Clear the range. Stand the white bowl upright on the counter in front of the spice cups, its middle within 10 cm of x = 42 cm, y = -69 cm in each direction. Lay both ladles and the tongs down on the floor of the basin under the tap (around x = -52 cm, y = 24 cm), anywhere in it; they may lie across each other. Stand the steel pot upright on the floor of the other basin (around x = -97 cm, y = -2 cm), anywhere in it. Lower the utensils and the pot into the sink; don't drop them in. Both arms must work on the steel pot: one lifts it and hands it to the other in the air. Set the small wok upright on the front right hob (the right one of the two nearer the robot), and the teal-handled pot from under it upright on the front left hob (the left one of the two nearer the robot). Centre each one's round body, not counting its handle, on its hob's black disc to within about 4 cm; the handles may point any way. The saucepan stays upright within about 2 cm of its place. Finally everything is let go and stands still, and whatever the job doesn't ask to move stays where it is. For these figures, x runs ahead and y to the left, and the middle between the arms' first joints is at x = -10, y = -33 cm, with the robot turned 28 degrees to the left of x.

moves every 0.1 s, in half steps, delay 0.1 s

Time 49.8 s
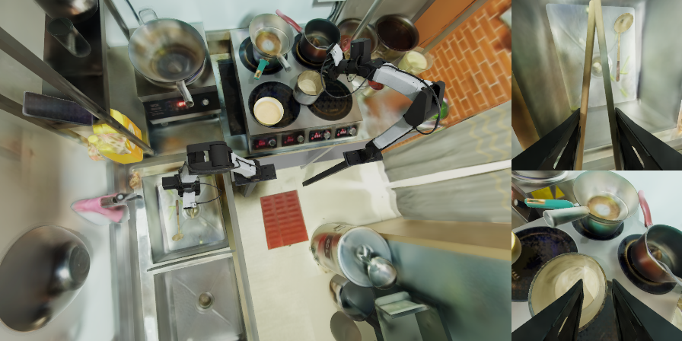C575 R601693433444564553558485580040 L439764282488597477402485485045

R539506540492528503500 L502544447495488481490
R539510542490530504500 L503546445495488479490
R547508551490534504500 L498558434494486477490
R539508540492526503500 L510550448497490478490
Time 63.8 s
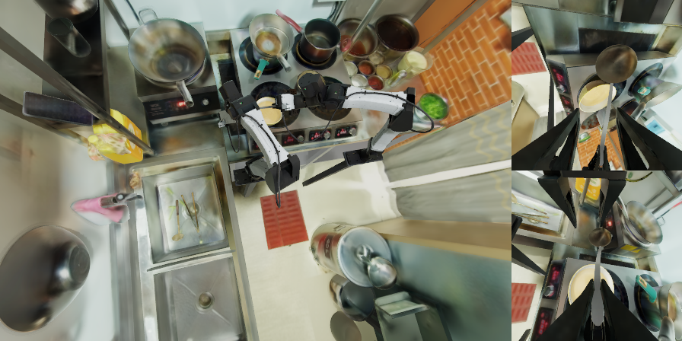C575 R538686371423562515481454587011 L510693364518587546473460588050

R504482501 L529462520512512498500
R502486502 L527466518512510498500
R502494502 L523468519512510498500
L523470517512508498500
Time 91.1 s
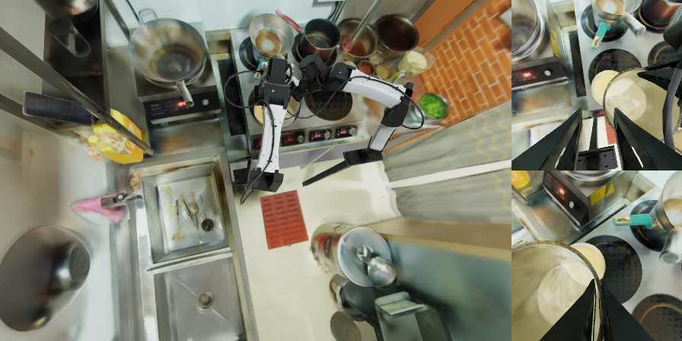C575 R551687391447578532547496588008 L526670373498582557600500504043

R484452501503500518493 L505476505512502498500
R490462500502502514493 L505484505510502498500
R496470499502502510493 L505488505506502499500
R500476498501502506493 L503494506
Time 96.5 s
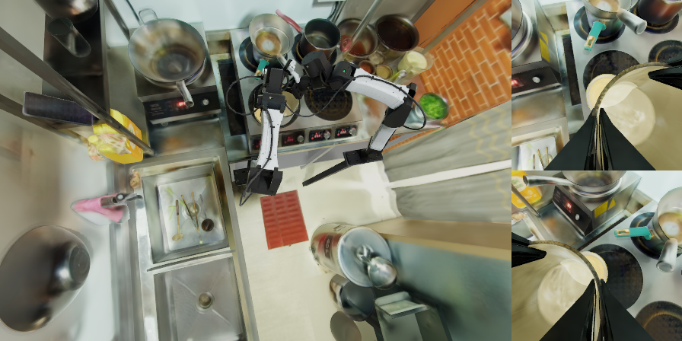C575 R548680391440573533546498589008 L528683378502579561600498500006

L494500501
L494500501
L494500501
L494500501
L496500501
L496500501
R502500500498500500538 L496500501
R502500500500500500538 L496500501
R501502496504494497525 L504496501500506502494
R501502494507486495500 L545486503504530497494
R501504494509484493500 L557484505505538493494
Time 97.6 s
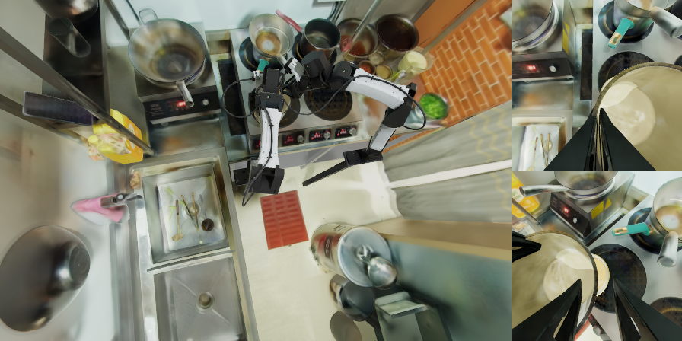C575 R548680392441573534553504585044 L520685378486580558598503519006

R501504496509484493500 L556484505505538493494
R501506494509484493500 L543484505505532493494
R501506496507486493500 L535484505505526493494
R511476490505490495500 L529482506505522493494
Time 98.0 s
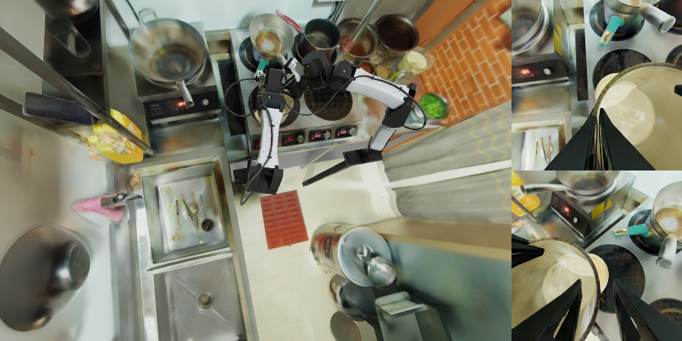C575 R548680392440573534551501586044 L523685378492581559599502511006

R518448487503492495500 L523484504505516495494
R520442487 L515486506505510495494
R524418486 L477468481
R532418483 L437448461
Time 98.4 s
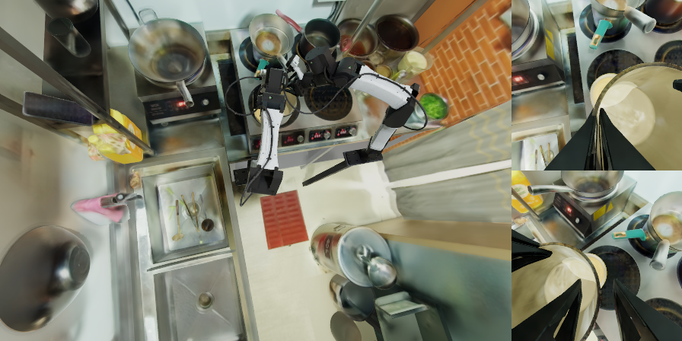C575 R550672390439572534548499588044 L527682378499579561600499502006

R529456489491506493496 L411450449500490500494
R524504496484510488500 L410472445496484503494
R518552499477514481500 L431504446488488500494
R509588505471520480500 L436534453483482495494
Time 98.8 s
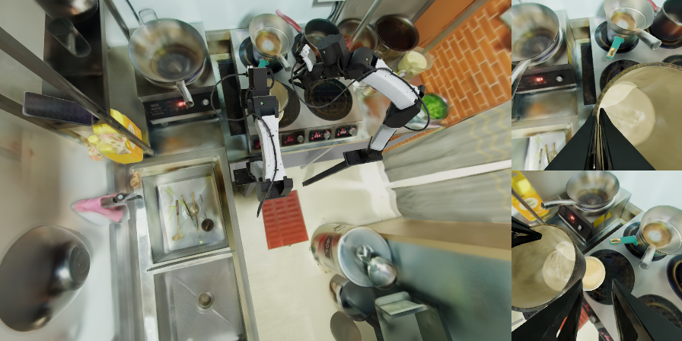C575 R554663389440572534549501587041 L511672372492575566599501512006

R498606512467524481500 L431542460485474494494
R495610517469524483500 L445540470491474493494
R497622521467526481500 L443550473491470493494
R497628521464528479500 L439554475491466493494
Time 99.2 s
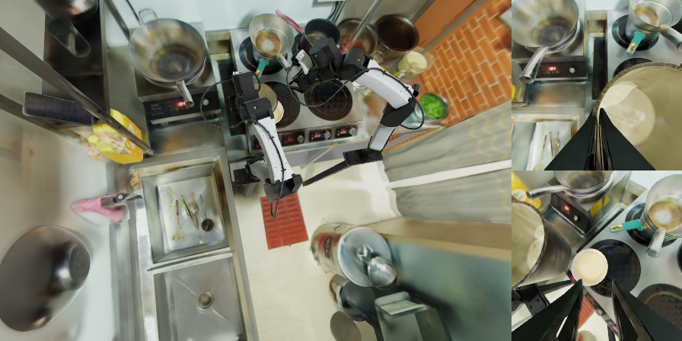C575 R553671390446578530556507582041 L501674367484577562597501524006

R497616519467526483500 L440550479493468493494
R497618519467526483500 L435546476495464495494
R499620516467528483500 L431546470497460494494
R498610514469526483500 L437544472497462494494
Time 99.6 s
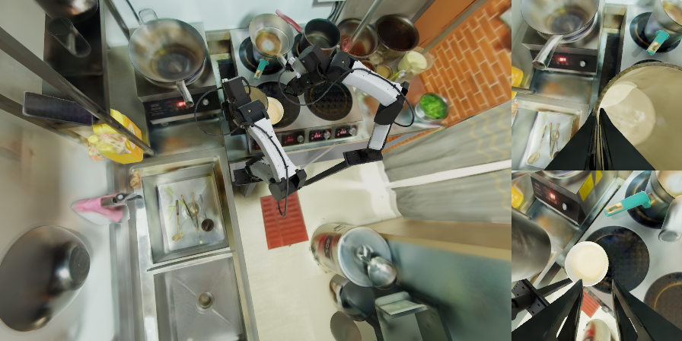C575 R553684393453585525566514574041 L492679364476578558592500539006

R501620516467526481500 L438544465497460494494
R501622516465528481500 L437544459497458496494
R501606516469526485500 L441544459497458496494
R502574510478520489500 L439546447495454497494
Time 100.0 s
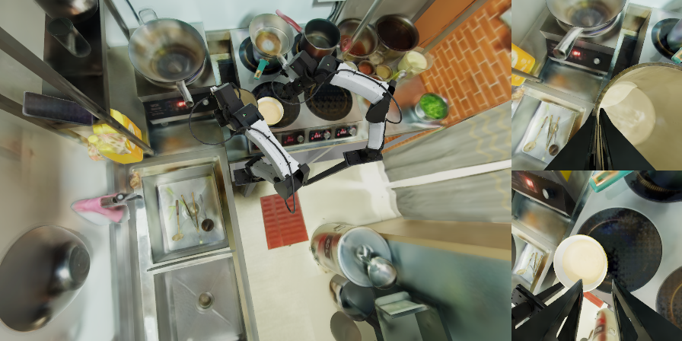C575 R552701396463591517576519562041 L482683358465578552582500557006

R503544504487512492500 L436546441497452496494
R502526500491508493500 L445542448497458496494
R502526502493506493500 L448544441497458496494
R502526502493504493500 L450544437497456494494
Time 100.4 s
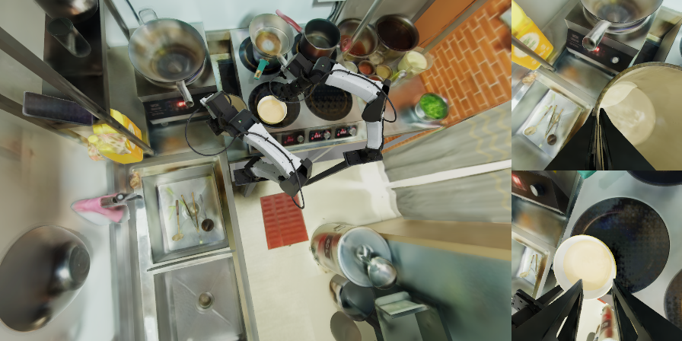C575 R552703396464592516578521559041 L475686352456578545572500570006

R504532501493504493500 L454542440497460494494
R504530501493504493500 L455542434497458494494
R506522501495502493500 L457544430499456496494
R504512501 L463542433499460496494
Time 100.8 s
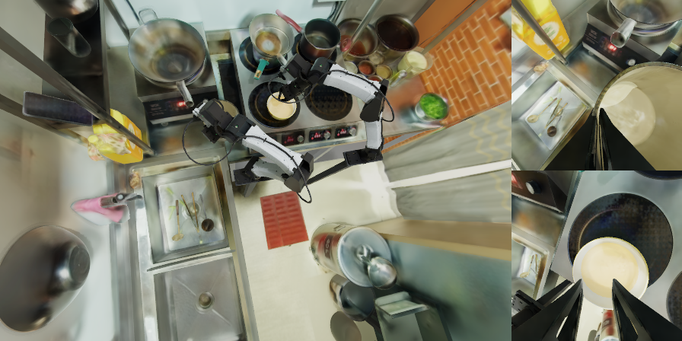C575 R552705396466593514579521558041 L468690343449578537558500582006

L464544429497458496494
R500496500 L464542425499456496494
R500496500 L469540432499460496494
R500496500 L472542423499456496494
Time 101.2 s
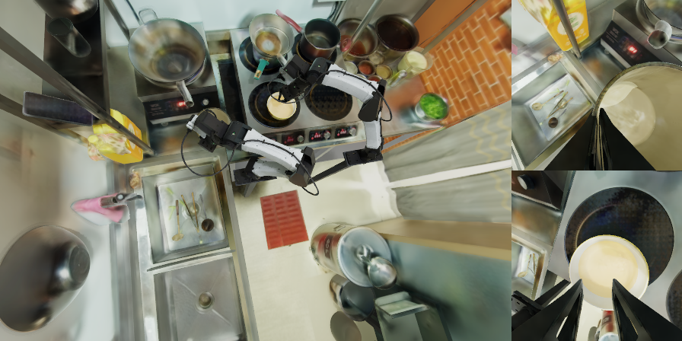C575 R553707396468594513580520557041 L461694331442578525539499592006

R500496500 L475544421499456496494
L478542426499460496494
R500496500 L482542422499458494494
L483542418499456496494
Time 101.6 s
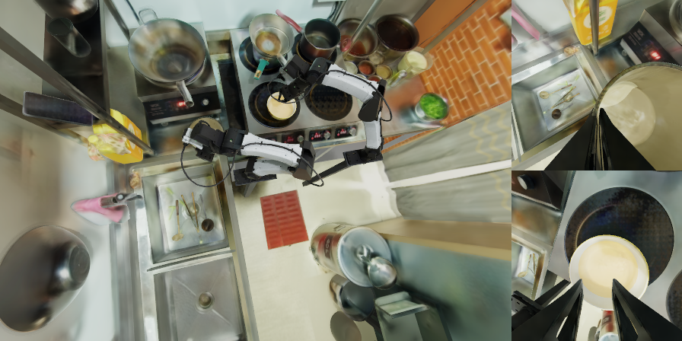C575 R553707396468594513580520557041 L458697322439578516524499597006

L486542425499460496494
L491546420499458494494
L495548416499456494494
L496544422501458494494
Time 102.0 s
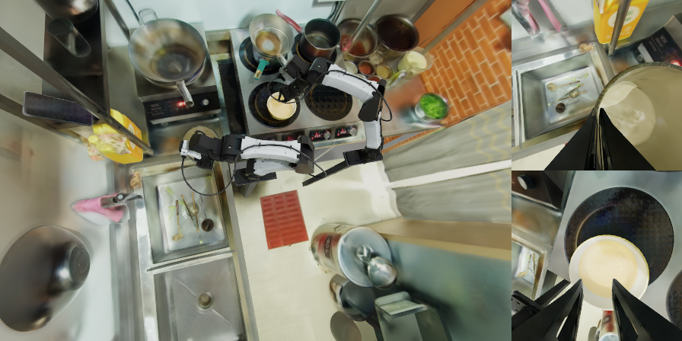C575 R553707396468594513580520557041 L456700312437578505506499600006

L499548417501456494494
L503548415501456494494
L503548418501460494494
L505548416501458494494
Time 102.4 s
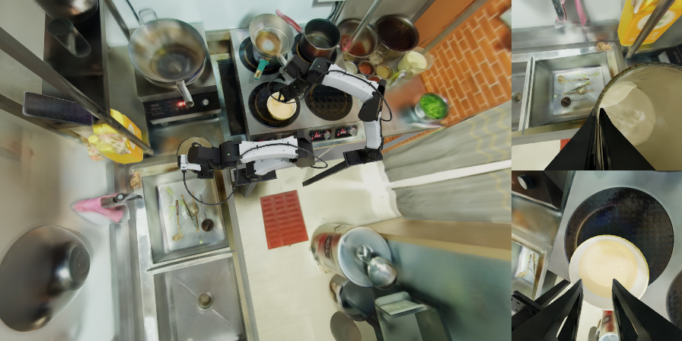C575 R553707396468594513580520557041 L455703300437578493487499599006

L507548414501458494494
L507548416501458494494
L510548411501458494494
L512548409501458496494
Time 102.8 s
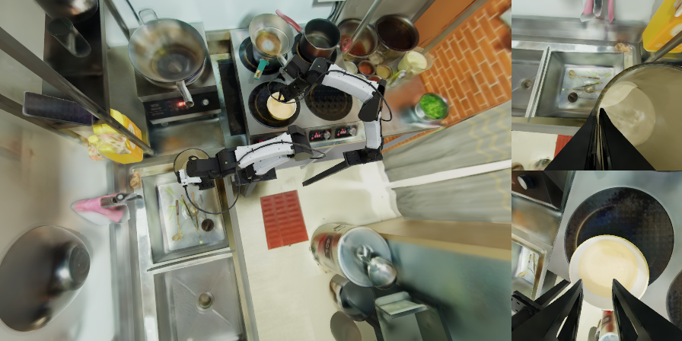C575 R553707396468594513580520557041 L455707288440578482469499595006

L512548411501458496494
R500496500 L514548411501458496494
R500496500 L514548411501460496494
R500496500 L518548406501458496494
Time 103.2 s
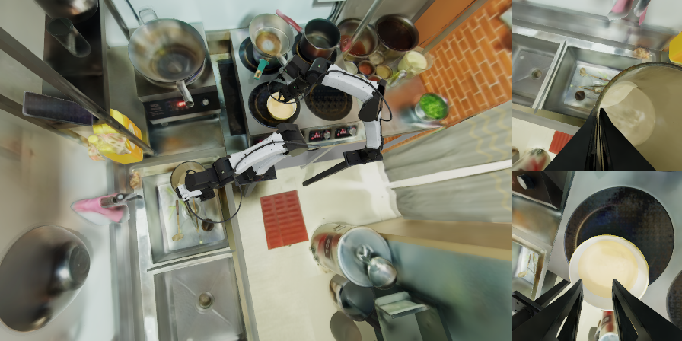C575 R553707396468594513580520557041 L455711275445578471452499588006

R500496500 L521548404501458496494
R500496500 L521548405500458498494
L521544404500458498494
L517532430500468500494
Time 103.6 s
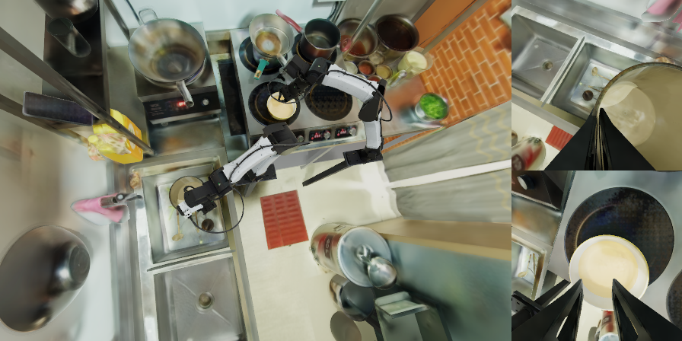C575 R553707396468594513580520557041 L457717259453579461436499577006

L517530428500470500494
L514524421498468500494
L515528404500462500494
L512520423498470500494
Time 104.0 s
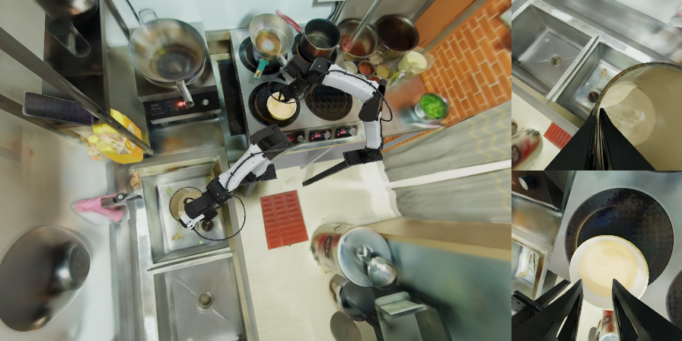C575 R553706396467594513580520557041 L459721249459580457427499568006

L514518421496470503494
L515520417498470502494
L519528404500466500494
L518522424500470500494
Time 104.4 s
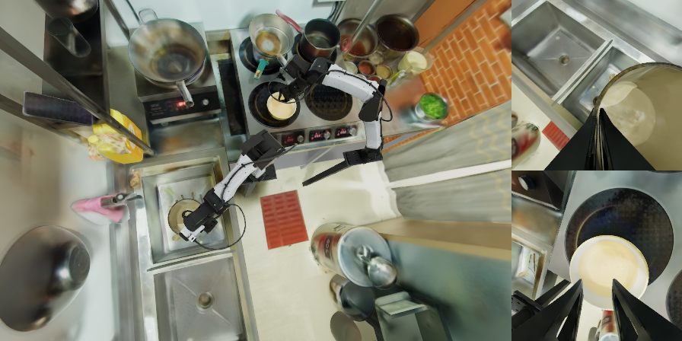C575 R553706396467594513580520557041 L460724237464580452419499559006

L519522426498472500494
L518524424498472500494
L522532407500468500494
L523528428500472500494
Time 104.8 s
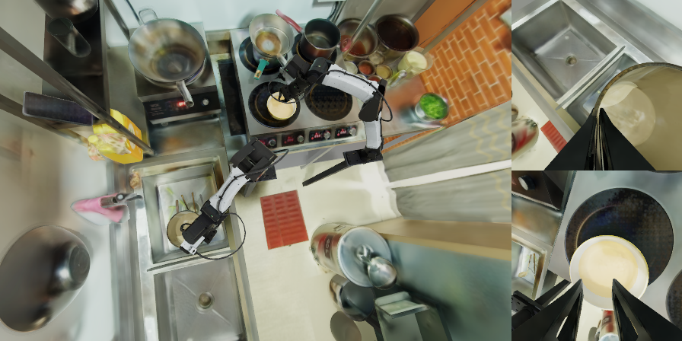C575 R553706396467594513580520557041 L460726228467580449415499552006

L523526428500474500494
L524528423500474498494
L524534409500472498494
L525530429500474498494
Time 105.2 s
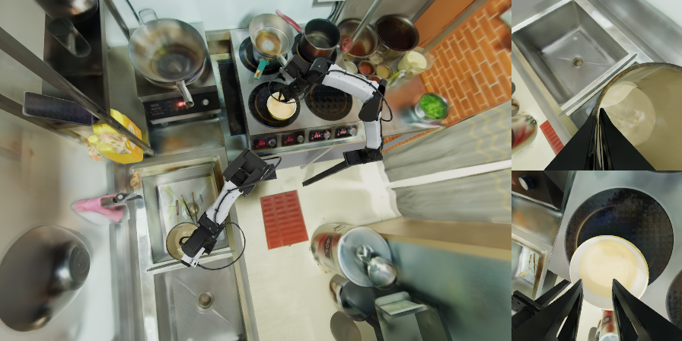C575 R553706396467594513580520557041 L461728216472579446410499544006

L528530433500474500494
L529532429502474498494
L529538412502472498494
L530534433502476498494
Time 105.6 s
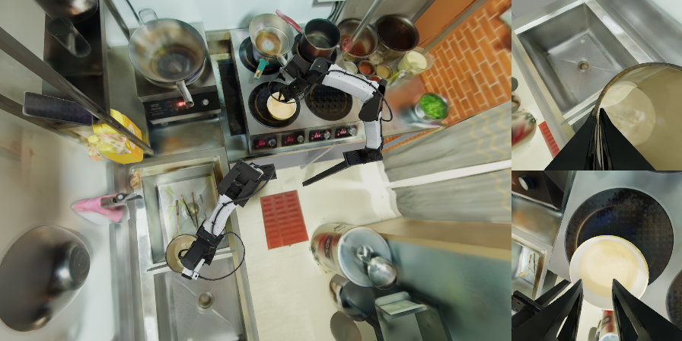C575 R553706396467594513580520557041 L461731205476579443407498537006

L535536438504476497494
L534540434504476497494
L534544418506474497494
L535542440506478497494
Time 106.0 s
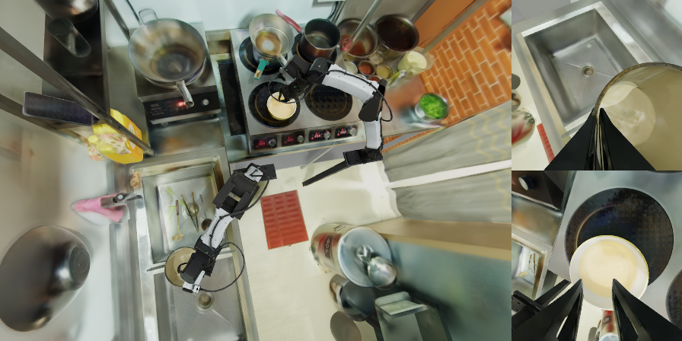C575 R553706396467594513580520557041 L462734191480577440404498529006

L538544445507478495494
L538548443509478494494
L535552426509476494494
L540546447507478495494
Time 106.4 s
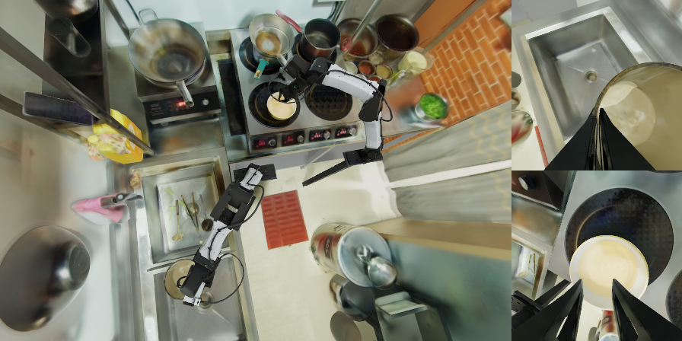C575 R553706396467594513580520557041 L462736181482577439403497524006

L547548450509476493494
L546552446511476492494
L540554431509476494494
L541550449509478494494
